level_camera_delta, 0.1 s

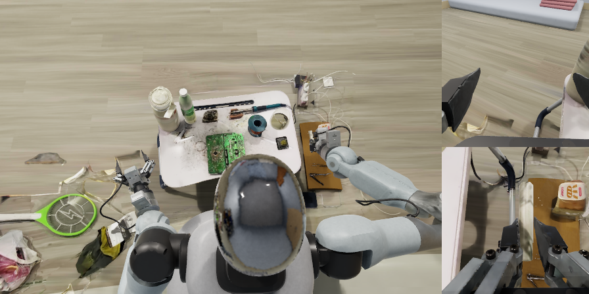R 384 1264 473, -6 82 56, 99 -1 13, 16. L -348 1075 344, -42 26 87, 90 0 43, 92. Camera 1513, -1 94 33, 100 1 0

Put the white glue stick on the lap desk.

R447458481500494501484 L500500500500500500500
